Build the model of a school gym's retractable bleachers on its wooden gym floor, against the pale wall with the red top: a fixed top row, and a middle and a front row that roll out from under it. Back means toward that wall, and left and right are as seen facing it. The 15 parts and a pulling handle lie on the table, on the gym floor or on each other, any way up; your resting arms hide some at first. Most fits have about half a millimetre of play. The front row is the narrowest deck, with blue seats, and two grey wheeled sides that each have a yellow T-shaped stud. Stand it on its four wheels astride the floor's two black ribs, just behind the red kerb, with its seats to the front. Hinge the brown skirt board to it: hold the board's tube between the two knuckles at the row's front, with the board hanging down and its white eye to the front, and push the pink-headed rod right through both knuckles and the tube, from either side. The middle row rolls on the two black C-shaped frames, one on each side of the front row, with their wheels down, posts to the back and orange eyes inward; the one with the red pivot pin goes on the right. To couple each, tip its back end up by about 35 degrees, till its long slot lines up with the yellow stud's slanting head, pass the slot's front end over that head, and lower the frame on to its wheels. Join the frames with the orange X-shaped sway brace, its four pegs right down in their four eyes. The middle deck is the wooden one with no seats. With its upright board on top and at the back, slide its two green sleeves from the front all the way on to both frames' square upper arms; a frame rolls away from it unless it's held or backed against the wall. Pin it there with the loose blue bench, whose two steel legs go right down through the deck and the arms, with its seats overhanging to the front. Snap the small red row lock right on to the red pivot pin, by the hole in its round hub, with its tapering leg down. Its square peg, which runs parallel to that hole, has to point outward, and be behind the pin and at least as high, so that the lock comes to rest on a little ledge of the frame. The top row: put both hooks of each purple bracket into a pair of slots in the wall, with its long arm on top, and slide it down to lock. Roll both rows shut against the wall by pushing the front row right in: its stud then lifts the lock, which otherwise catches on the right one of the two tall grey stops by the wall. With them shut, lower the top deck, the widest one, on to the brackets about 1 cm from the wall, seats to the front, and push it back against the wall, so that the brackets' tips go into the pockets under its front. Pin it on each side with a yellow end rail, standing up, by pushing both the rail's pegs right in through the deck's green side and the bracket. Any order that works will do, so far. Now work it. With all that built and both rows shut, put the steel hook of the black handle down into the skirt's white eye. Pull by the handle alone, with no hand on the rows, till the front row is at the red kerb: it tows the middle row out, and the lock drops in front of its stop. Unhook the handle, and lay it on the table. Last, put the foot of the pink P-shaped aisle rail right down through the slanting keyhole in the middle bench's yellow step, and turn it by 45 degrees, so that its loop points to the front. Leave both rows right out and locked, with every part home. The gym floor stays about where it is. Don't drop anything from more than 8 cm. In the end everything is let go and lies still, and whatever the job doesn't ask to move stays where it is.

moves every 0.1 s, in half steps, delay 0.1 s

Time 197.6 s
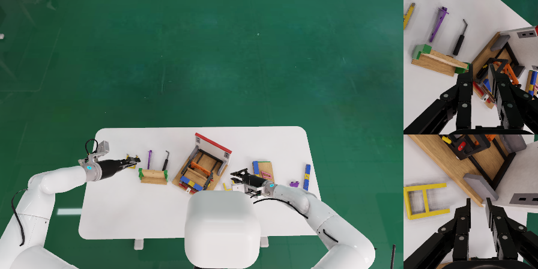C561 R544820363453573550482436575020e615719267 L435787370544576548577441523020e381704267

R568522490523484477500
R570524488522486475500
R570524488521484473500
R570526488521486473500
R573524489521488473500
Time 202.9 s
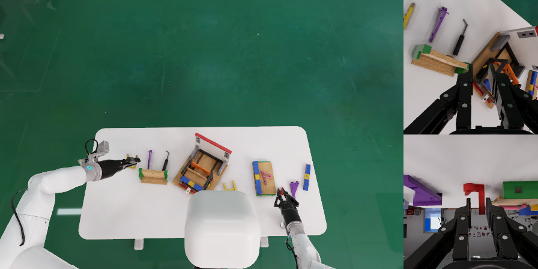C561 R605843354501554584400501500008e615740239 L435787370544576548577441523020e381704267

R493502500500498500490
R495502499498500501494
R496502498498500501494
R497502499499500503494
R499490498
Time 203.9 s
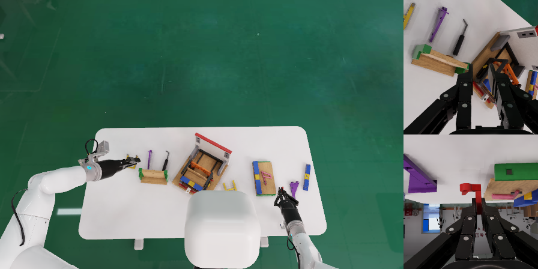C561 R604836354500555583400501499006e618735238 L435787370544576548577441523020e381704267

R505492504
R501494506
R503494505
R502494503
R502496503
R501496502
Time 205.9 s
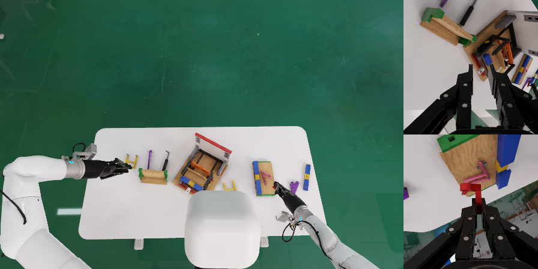C561 R594827357481568571411457517006e625719243 L429782358552580531569440540020e387698277

R454476513488514530495
R454474516489514532495
R451480508486514532495
R452488501485516530495 Le500486500
R448486503485516530494 Le500486500
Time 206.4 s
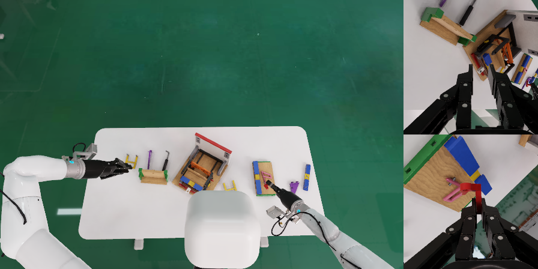C561 R582824357470570565434436539006e625714250 L429782358552580530569440540020e387698277

R447482508486516532494 L497494507
R446488504485514530494
R451494499482516529494 L498506497
R450496497481518527494 L501504497
R452492501483518526494
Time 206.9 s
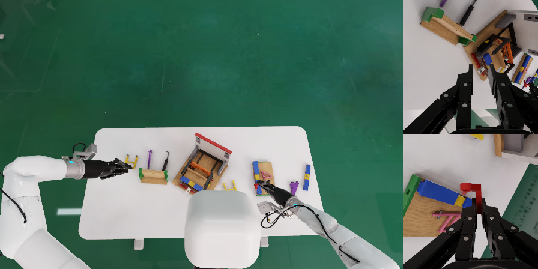C561 R570822356462571560461429559006e623711255 L429782358552580531569440540020e386697277

R449490505483516526494
R449496500481518527494
R452500501480518526494
R451502499479518524494
R450502502478518522494
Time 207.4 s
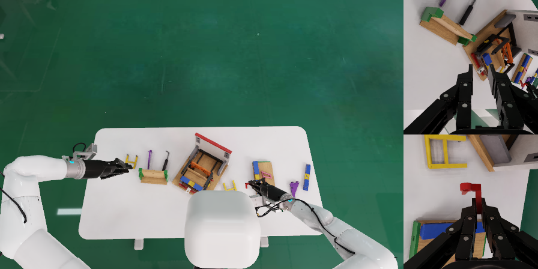C561 R560822356456571555487435575006e621709262 L429781358552580531569440540020e386696277

R449502505480520521494 Le500488500
R450502509479520520494 Le500486500
R449506505477520521494 L498496504
R448504510478520518494
R448512506477520516494 L500504496
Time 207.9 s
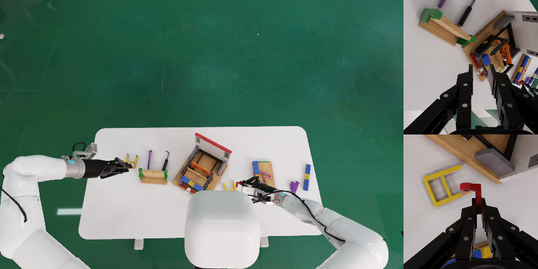C561 R550824356454574549516453587006e615707272 L429781359552580531569439540020e386695276

R445512509479520515494 L501504497
R443516511476522514494
R442524509476522510494
R441522514480520505494
R452512510488512503494
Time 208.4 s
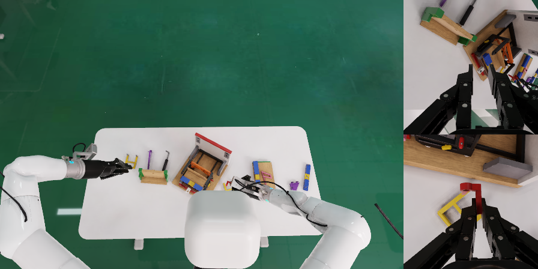C561 R538830357456579542541476588007e605704284 L429781358552580531569440540020e386695276

R461510512493506500494
R471516510493508500494
R470516509495506499494
R477514504495506499494
R481510504495504499494
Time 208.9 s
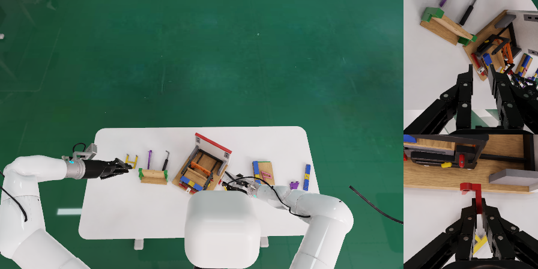C561 R532833359459582541548481586007e595703292 L429781358552580531569440540020e386695276

R484506505 Le501488502
R484506505499502498494 Le501488502
R487510501 L499494503
R485510502499502498494
R488510500 L500504496
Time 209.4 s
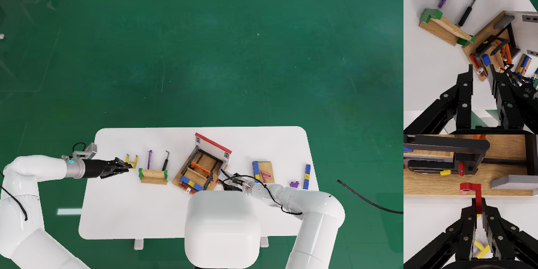C561 R529835361461583541550482585007e590702295 L429781359552580531569439540020e386694276

R492506498 L500504496
R497504499
R499504498
R498504497
R500504496
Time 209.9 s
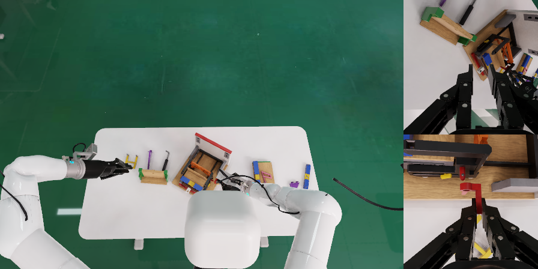C561 R528835361461583541550482584007e589703296 L429781358552580531569440540020e386694276

R500504496
R500504496
hold
hold
hold
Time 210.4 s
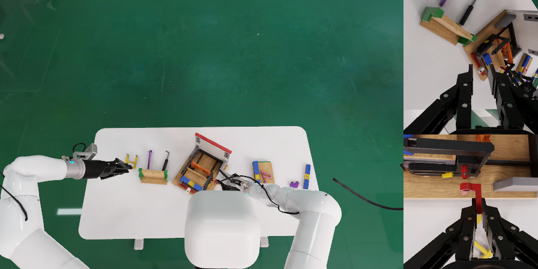C561 R528836361461583541550482585007e588703296 L429781358552580531569440540020e386694276

hold
R496502500
R493502500498500501494
R490500503
R492498507
R489498509
R489498509
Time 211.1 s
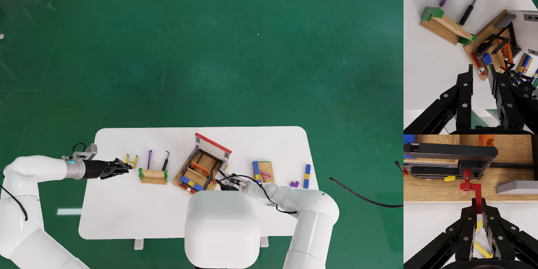C561 R526836362461583540550483585007e587703296 L429781358552580531569440540020e386694276

R489498509
R500500500
R500500500
hold
hold
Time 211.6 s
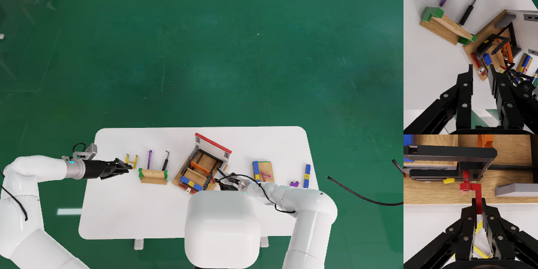C561 R526836362461583540550483585007e585702297 L429781358552580531569440540020e386694276

hold
R504498500498500497494
R508496498496498493494
R504490502496496493494
R501488506499498494494
R501490506
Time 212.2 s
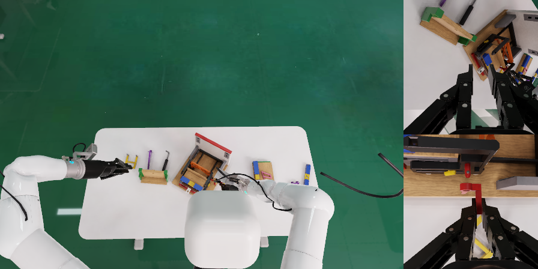C561 R528836361465586537549483586007e582699299 L429781358552580531569440540020e386694276

R497494502
R499496503
hold
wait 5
R498502501501500502494
R497504502502500503494
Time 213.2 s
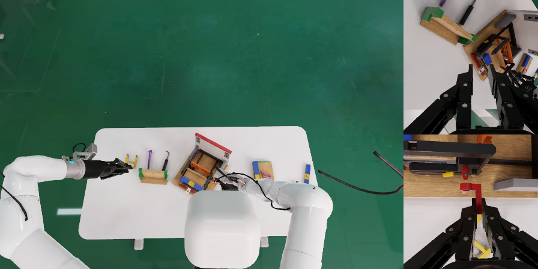C561 R527835361465586537549483586007e581698299 L429781358552580531569440540020e386693276

R497504502
R497504507
R491500508
R487500505
R489500504
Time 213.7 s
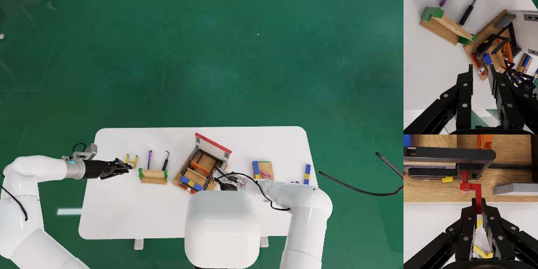C561 R526836362464585538549483585007e581700299 L429781358552580531569440540020e386693276

R490500506
R500500500
R500500500
hold
hold
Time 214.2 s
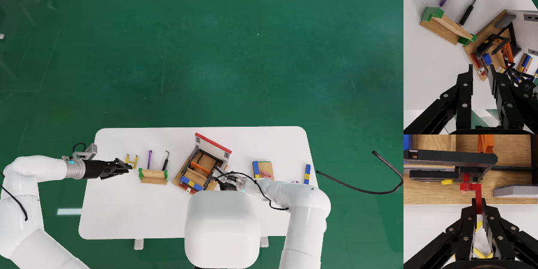C561 R526836363464585538549483585007e580699300 L429781358552580531569440540020e386693276

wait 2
R497500502499502498494
R493498504
R487498505
R486498504499500498494
R489500504
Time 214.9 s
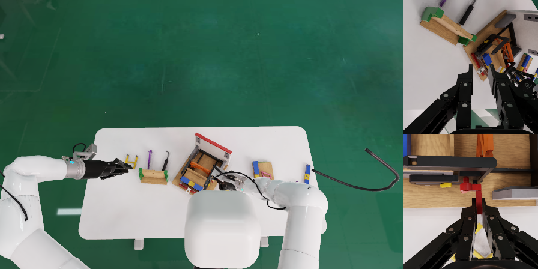C561 R525836364466586538550483585007e577699301 L429781358552580531569440540020e386693276

R487498505
R489500504498500497494
R489498504e470490509
R487498501
R489498497
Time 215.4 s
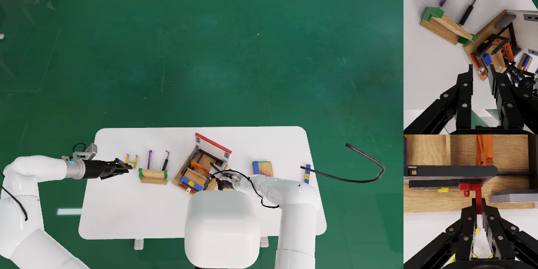C561 R524836365468587537550482585007e572697302 L429781358552580531569440540020e386693276

R489498497
R489500497
R489500497
R489498497
R489498497
R489500497
R487498498497498499494
R485498498496496498494
R485498498
R485498498
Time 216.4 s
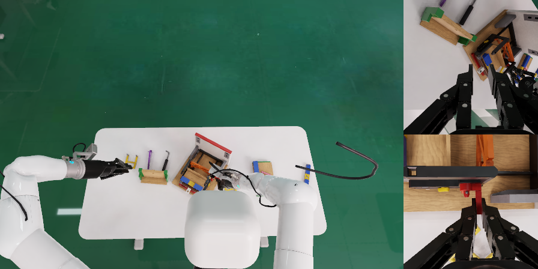C561 R524836365469588536549483585006e570696303 L429781358552580531569440540020e386693276

R485498498
R485498498
R485498498
R485498498
R485498498
R485498498
R484498496
R482498497497498499494
R482498497
R482498497
R482498497
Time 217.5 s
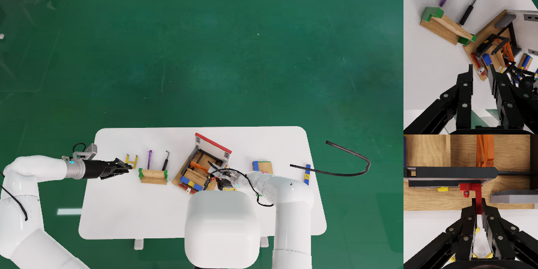C561 R524836365470589535548483586006e568696303 L429781358552580531569440540020e386693276

R482498497
R482498497
R482498497
R482498497
R482498497
R482498497499498503514
R483498494499498503512
R485498495499498503508
R496498498
R502484496
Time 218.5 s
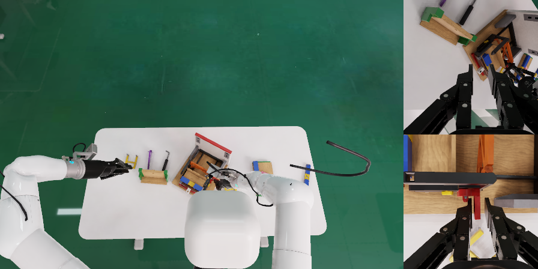C561 R521835364468588534548484586017e568694303 L429781358552580531569440540020e386693276

R512474493
R520456490
R526446489
R528436488498510508500
R528432488495518519500
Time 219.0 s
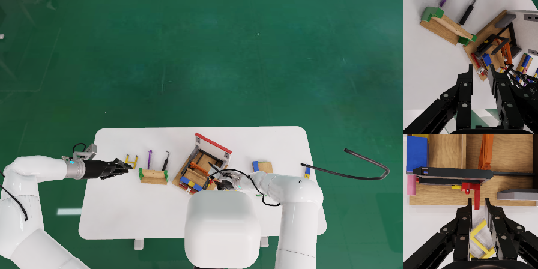C561 R524826359467588533549487586017e574687301 L429781358552580531569440540020e386693276

R519446484492524526500
R513464483489528528500
R503478482484528528500
R499486482484528528500
R496490486484526528500
